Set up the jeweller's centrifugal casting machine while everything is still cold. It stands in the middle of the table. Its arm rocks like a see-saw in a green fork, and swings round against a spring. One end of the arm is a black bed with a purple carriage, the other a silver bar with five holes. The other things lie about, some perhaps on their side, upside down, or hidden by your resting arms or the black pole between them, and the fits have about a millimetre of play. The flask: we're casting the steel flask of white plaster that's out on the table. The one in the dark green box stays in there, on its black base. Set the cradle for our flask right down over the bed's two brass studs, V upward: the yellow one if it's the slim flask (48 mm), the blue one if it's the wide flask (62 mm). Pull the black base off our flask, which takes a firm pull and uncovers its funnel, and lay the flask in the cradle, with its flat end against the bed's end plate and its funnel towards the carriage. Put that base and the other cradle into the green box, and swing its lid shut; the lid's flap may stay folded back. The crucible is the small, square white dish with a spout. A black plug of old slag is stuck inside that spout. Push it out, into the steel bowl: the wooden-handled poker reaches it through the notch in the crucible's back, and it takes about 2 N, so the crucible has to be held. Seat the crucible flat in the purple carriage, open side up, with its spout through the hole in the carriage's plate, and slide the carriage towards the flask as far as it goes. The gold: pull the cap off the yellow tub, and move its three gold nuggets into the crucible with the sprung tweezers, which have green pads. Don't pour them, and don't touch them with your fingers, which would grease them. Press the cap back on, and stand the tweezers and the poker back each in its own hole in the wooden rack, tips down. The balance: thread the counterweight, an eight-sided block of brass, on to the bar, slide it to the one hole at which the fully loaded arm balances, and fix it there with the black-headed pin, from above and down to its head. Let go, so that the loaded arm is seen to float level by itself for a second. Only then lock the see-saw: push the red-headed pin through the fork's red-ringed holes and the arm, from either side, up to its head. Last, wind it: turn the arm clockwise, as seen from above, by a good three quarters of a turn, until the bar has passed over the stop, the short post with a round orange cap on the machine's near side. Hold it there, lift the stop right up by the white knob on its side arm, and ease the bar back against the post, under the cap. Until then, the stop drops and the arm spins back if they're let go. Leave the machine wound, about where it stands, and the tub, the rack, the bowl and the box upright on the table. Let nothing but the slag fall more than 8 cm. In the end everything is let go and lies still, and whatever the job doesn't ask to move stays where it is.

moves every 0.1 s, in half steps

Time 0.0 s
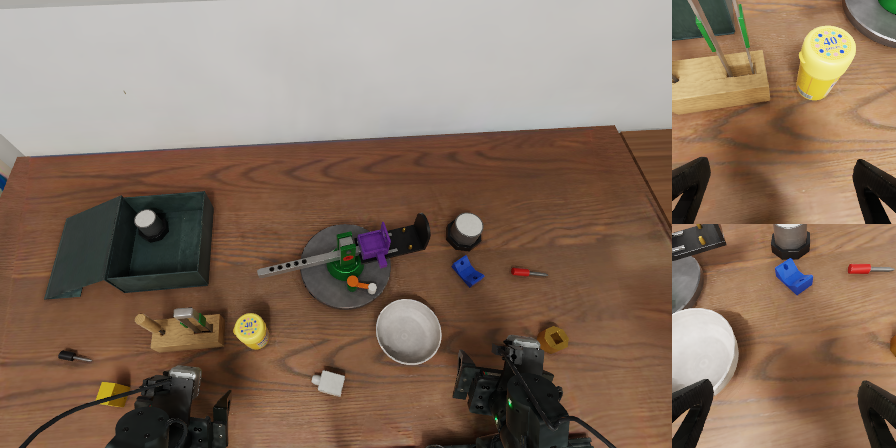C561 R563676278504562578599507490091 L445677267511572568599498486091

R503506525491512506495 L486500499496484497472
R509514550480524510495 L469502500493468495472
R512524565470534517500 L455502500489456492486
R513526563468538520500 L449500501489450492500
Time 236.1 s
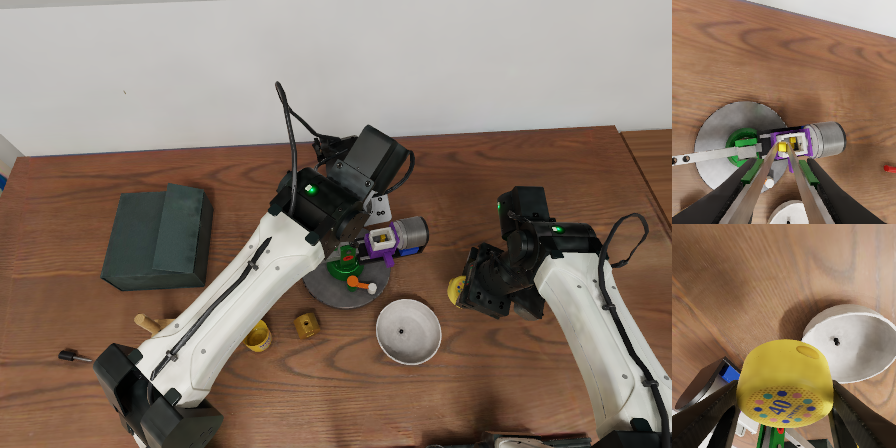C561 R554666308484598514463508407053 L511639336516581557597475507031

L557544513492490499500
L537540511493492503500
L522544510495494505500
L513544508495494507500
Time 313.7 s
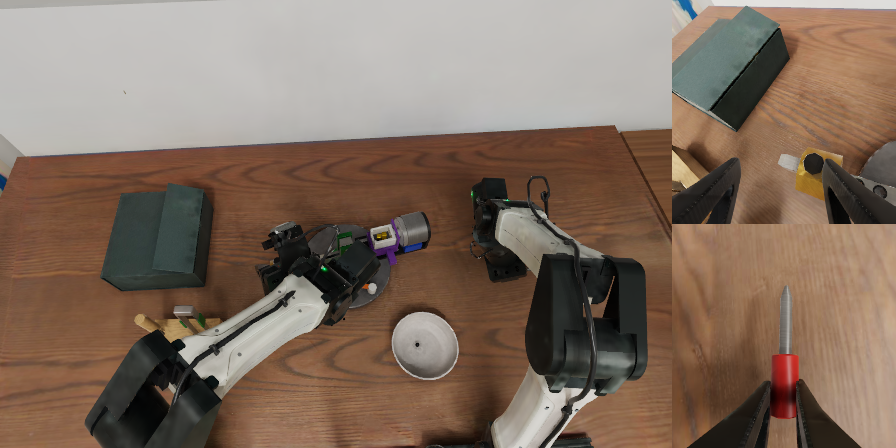C561 R587693327553585505506503400016 L468669321442557558581532550052

R423476457497466506490 L499474494472520499500
R422470461499462506490 L501474496472522497500
R422470461499462504490 L504470499474524495500
R432474463499464504490 L506468499479522494500
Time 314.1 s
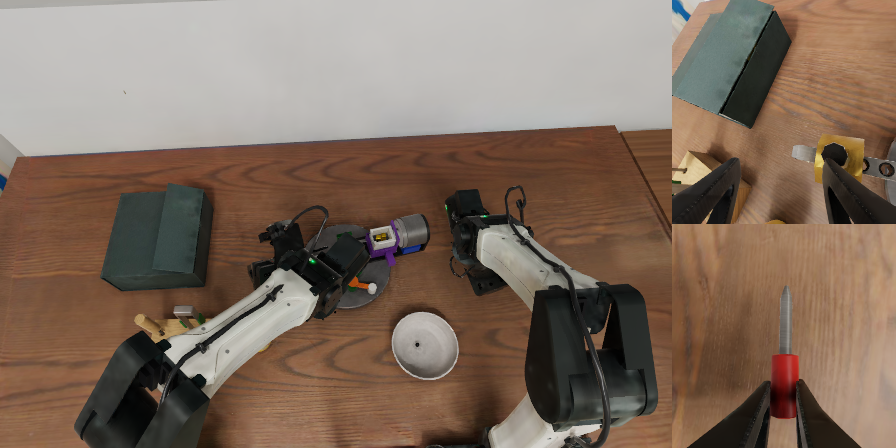C561 R574689322549586514525502403016 L465670320442564551582544537052

R432476461500462502490 L506468499476524496460
R431476455498458502490 L504470499472528495460
R444480463498466502490 L506468499479524492469
R446478463498464500490 L506468499479528492488
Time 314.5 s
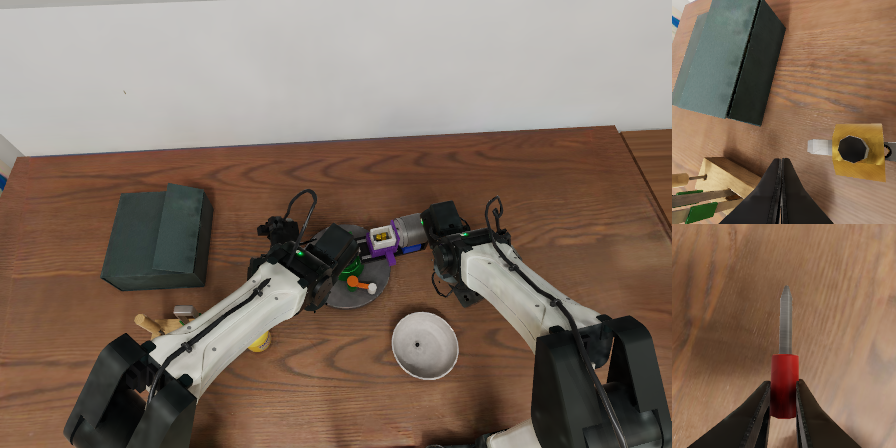C561 R563685317545586523542502410016 L463670320445569546583552521001

R443480459498458500490 L509470498477532494500
R434478453498450498490 L505472497471538494500
R433476455500448498490 L505474495469542494500
R437482458500448498490 L507476493469544492500
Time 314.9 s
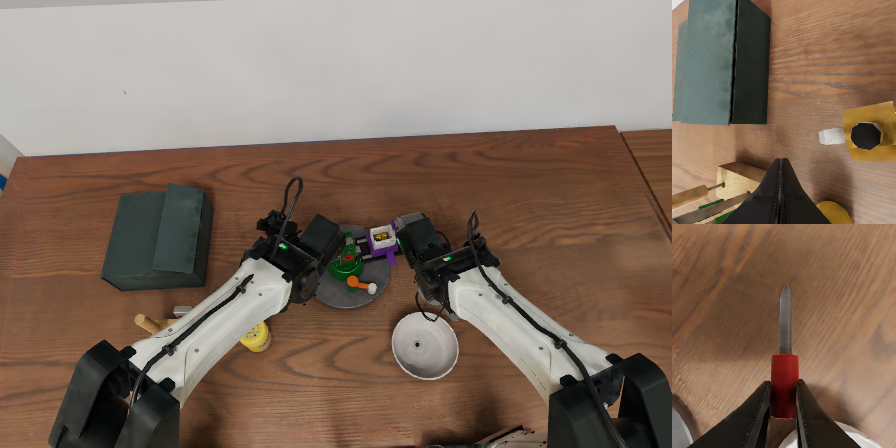C561 R552681311538586535563503423016 L460670319449576541583556500000

R439486458501448496490 L510478492469546492500
R440492460501448496490 L508480489469548492500
R440494464503448496490 L508482489469548492500
R440498471505448497490 L508484487471550493500
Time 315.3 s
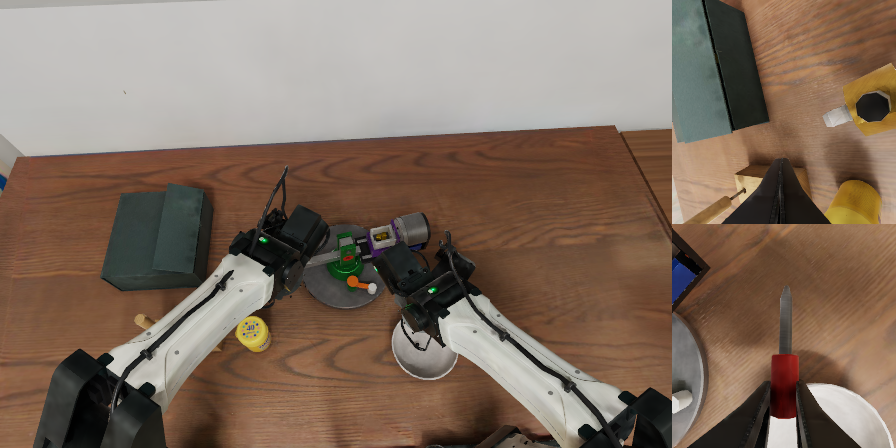C561 R542680306529585545582502443016 L458671318456582535579554473000

R442500473507448497490 L510484488471552491500
R444504475507446497490 L512484488473552491500
R444506475507446497490 L513486486476554489500
R444510475507446497490 L515488486479556490500
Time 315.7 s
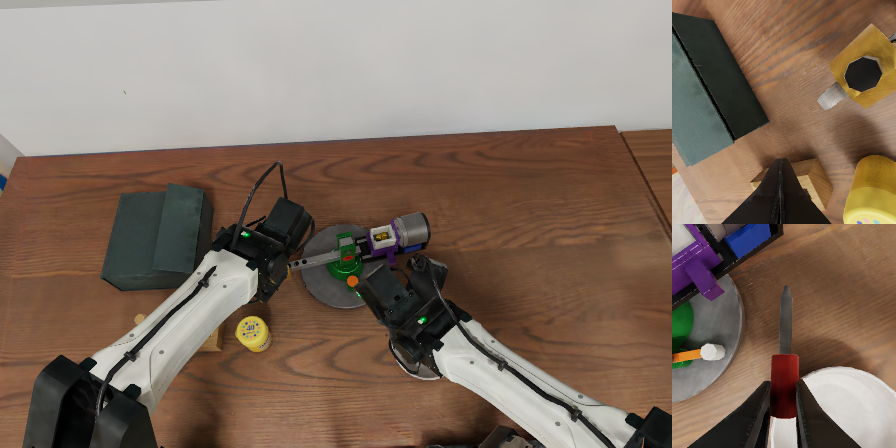C561 R532680303516582555594504467016 L457671317462588530571548448000

R444512475507446497490 L515488485482558488500
R444512473507446497490 L517490485484558487500
R444512473507444497490 L517492485484560487500
R444512473507444497490 L519492485485560485500
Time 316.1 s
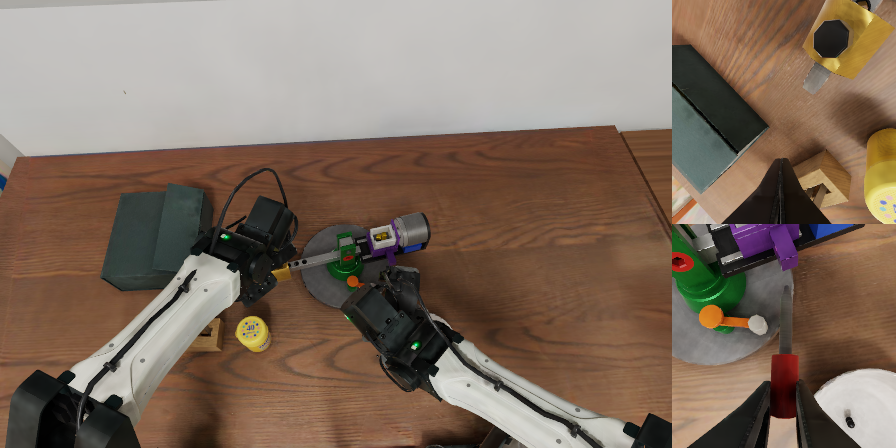C561 R524681301502580561599505489016 L455672316470591529558541430000

R444512473507444495490 L521492486486560485500
R447512478505448495490 L521490486486562485500
R452514485505454497490 L523490486487562483500
R466516498503466496490 L523488488489560484500
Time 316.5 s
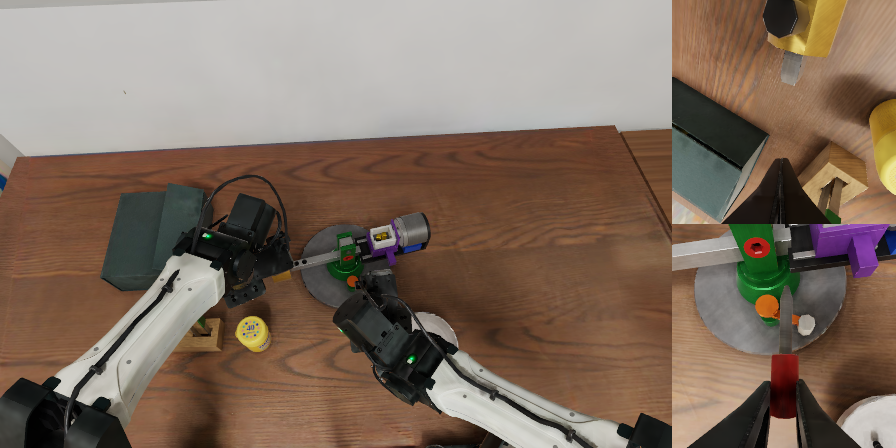C561 R514681300486576564599506516016 L454674315479595524536531412000

R479524504499474496490 L525488486491556484500
R489526506497482495490 L525486486493548484500
R495520507496488497490 L527484489499534486500
R498514510498492498490 L527482489501522486500
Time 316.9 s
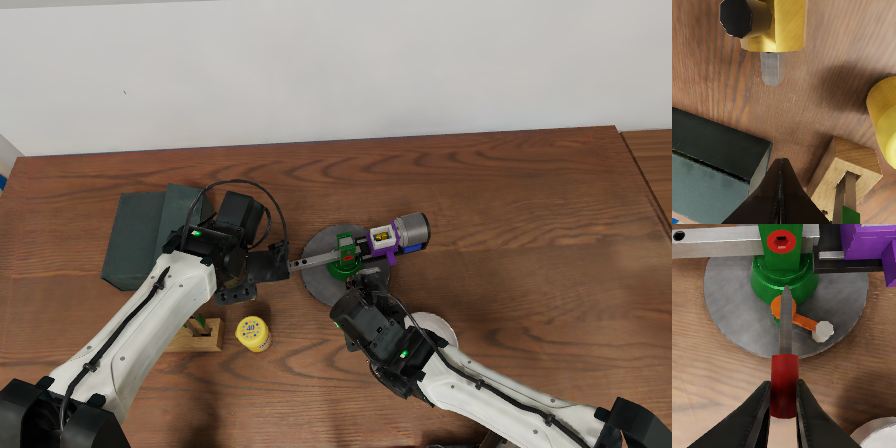C561 R512684302483577561597503523016 L453675314485596522519524405000

R495508513500494500490 L526482491503514484500
R493502515 L524480492505508485500
R490500519501496504490 L522480492505506487500
R488494518503496507490 L522480492505506487500
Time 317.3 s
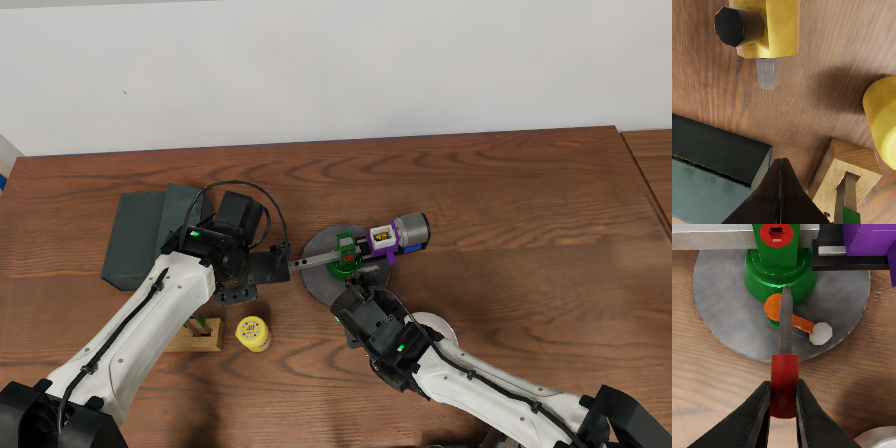C561 R513687303484578560597501524016 L454674314488597522517524404000

R487490514503496507490 L518484493504504489500
R488488510503496507490 L513492494503504493500
R488488508503496507490 L509498496
R490488508503498507490 L506500501
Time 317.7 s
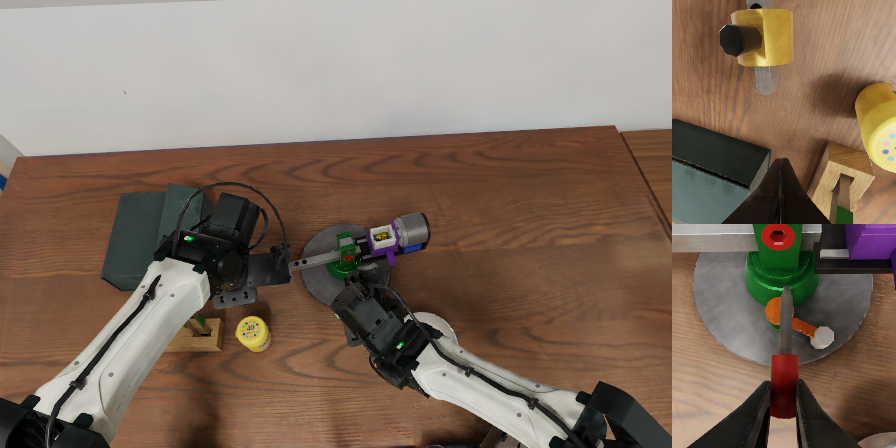C561 R512687304483578560597502525016 L456673313492597523517524404000

R490488508503498507490 L502500502
R493490507 L501498504
R495492503
R496494501
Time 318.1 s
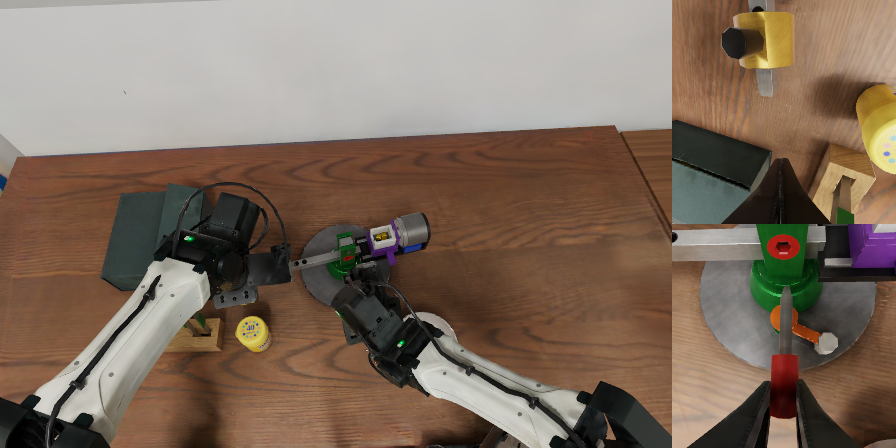C561 R511686305481577561597503525016 L456673313492597524517525405000

R498496502
R498496502
R500496500
hold
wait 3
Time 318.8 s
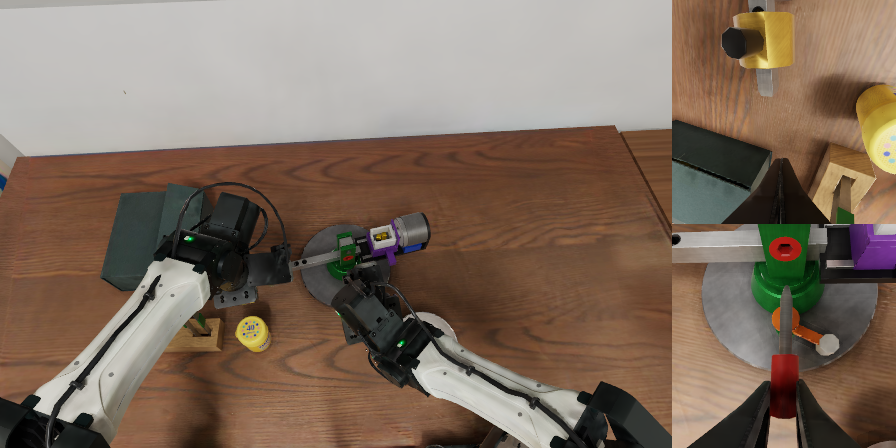C561 R511686305481577561597504526016 L456673313492597524517525405000

hold
hold
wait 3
R499500504
R498498510
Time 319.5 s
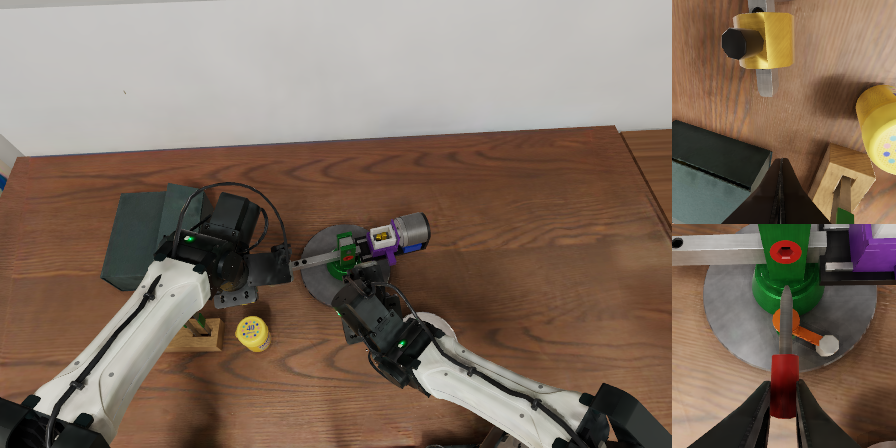C561 R511685305481577561597504526016 L456673313492597524517525405000

R495498513
R495498515
R493504515
R495510513
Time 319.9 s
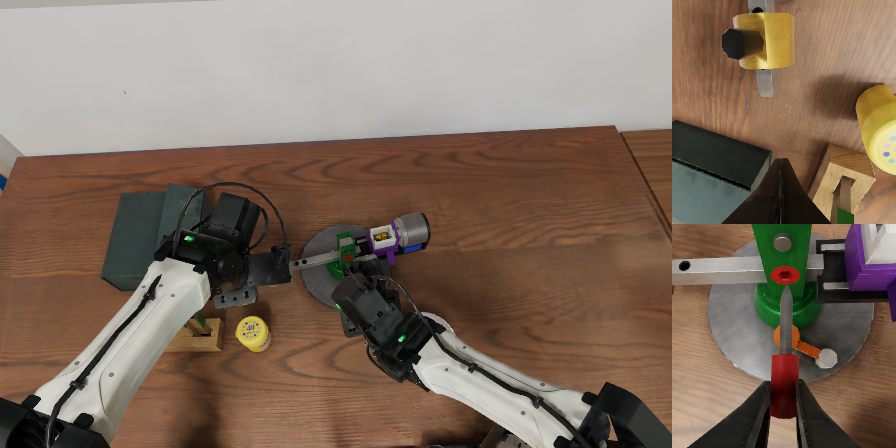C561 R510683308480575563597505525016 L456673313492597524516525405000

R497514507495498495490
R497514504497498495490
R498514502
R500514500
